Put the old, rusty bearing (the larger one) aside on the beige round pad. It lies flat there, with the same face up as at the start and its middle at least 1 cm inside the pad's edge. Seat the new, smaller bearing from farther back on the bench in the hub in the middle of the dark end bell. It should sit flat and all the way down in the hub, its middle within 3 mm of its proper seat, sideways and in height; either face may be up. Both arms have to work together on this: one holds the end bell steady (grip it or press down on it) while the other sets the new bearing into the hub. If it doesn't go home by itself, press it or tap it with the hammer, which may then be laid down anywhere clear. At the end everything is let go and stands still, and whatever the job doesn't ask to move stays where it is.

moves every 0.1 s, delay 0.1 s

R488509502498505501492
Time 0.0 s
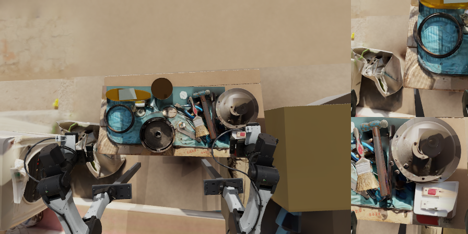C588 R569737242496589546600500508098 L399738233497590544600501504098

R476517504495511503492
R471522505494514504495
R472523506493519504491
R474525507493522504491
R475525507493521503495
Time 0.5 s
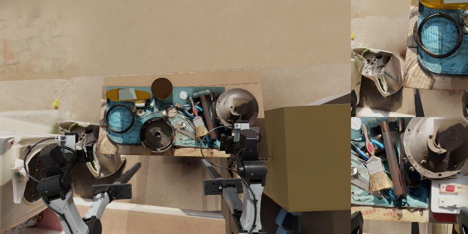C588 R556744244496592539600505499083 L399738233497590544600501504098

R475526507493522503491
R474525507493523503491
R475524507494522503495
R474525506493523503491
R473526506493524503491
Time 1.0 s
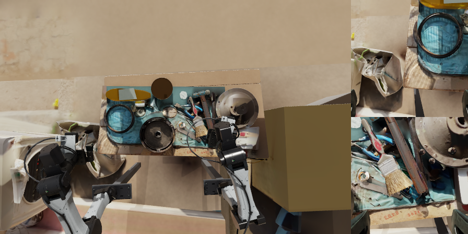C588 R544754246498595530597509478070 L399738233497590544600501504098

R475524505494522503495
R474525506493522503491
R473525506493523503491
R477521505494520502495
R475520505494521503492
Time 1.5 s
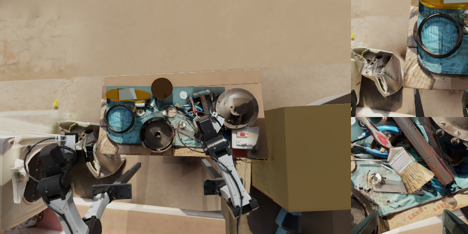C588 R531766248501598519589508456057 L399738233497590544600501504098

R473519506495522504492
R478514505496518503495
R476519504495515503500
R474522504496514503500
R474521504496512503500
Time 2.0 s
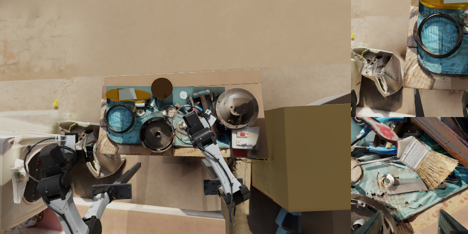C588 R522774250500599513578508439050 L399738233497590544600501504098

R473526504496512503500
R475526504496512503500
R476525504496512503500
R483518502496509502500
R487515501497508501500
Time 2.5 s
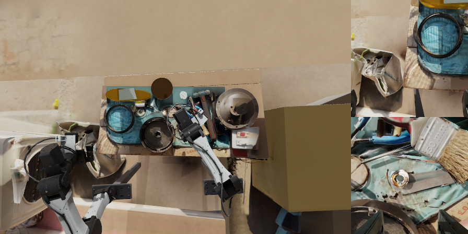C588 R513784252498600509571507430050 L399738233497590544600501504098

R489511501497507501500
R488511501497507501500
R489512500497506500500
R491511500497505500500
R493508499497504500500
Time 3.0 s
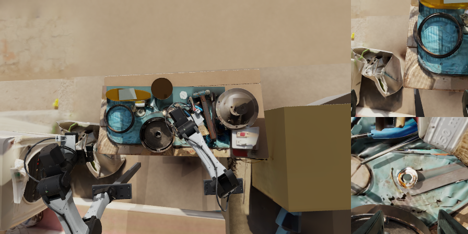C588 R509790253497600506565507424050 L399738233497590544600501504098

R493507499498504500500
R494507499498503500500
R493507499497503499500
R495507498497502499500
R497505497497502498500
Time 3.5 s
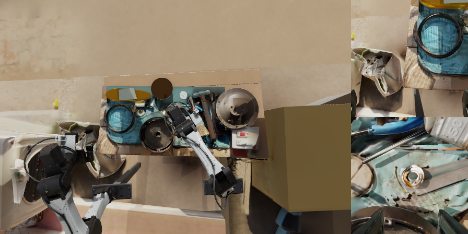C588 R506792254495600505562507422050 L399738233497590544600501504098

R500502496498501498500
R500501496
R501501496
R501501496
R501501496
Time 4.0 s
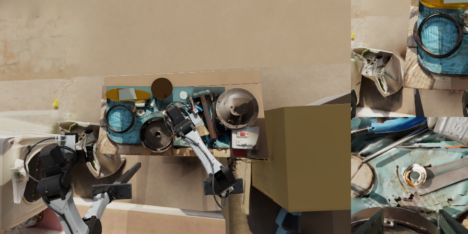C588 R506792254495600505561507421050 L399738233497590544600501504098

R502501497
R503501497
R503500498
R502500499
hold
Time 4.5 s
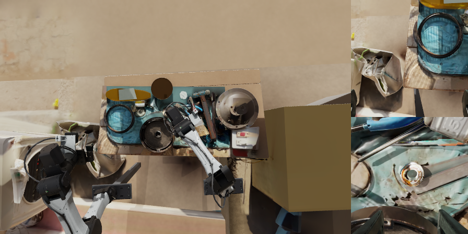C588 R506793253496600503561505421049 L399738233497590544600501504098

hold
hold
R502509503499500499500
R503517504497500498500
R504525505496500497500
R504528506496500497500
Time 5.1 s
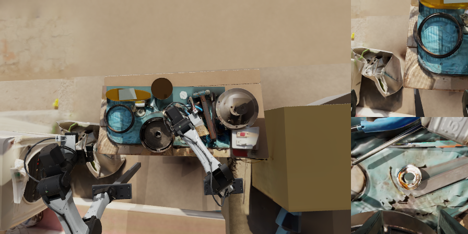C588 R506797252500600500561500421049 L399738233497590544600501504098

R503525507498500498500
R503521509499500499500
R504516509
R504514507
R503513506
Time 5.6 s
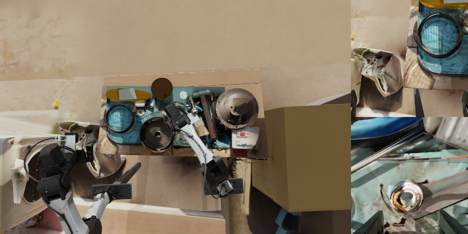C588 R507805253502600496561495421049 L399738233497590544600501504098

R503513504
R504516502
R505516501
R505516500
R505514500
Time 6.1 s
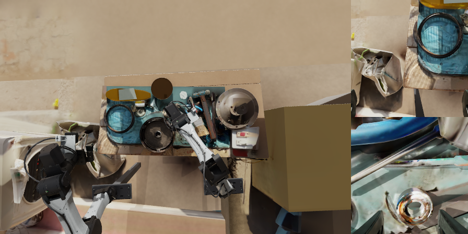C588 R506808254502600497561497421049 L399738233497590544600501504098

R505511500
R505508500
R505507500
R505506500
R505505500
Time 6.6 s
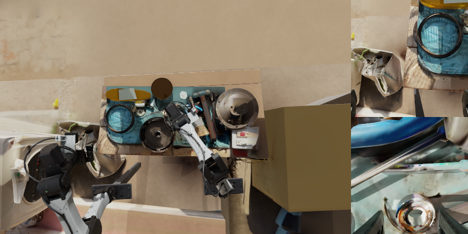C588 R507810254502600497561497421049 L399738233497590544600501504098

R503503500
R502502499
hold
hold
hold
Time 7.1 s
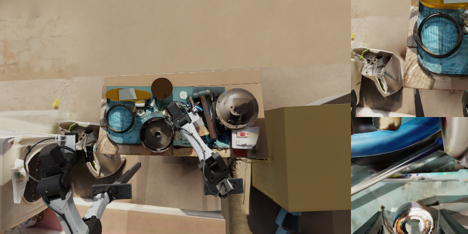C588 R508811255502600497561497421049 L399738233497590544600501504098

hold
R499500499499500500460
R499500499499500500460
R499500499499500500468
R500500499499500500469
R500500499499500500469
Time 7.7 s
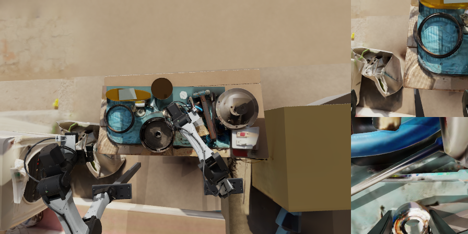C588 R508811255502600497561497421033 L399738233497590544600501504098

R500488499
R499476499
R495466505500498500490
R490461511502496502490
R483470520503492503490
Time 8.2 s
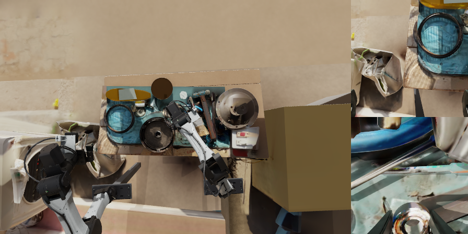C588 R506804256502600497562497422033 L399738233497590544600501504098

R479483525503488502490
R474496528502485502490
R471500528503484502490
R470499525503484502490
R472497522504486503490
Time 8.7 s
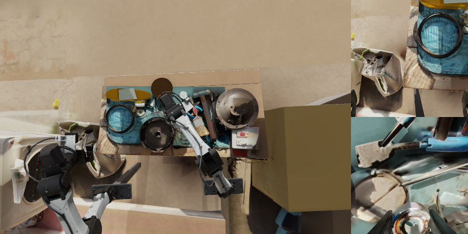C588 R497803269499600501573501432033 L399738233497590544600501504098

R476496518503488503490
R485495509502491502490
R490500506501494501490
R492503502501496501490
R490504504502497502490
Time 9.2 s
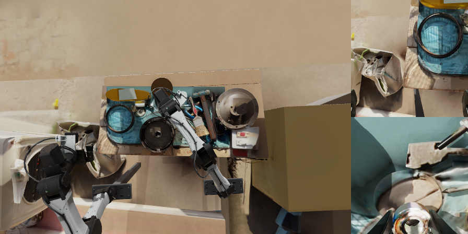C588 R492805273498600502579503439033 L399738233497590544600501504098

R490502504502497502490
R490501505503498503490
R491501506503498503490
R491502506504499503490
R492504505503499503490
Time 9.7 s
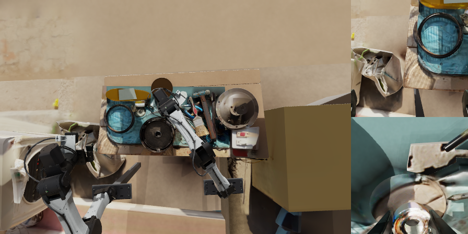C588 R491807273499600502580502440033 L399738233497590544600501504098

R493507504503499503490
R493504503503499503490
R493501503503499503490
R492496505503499503490
R492496505503499503490
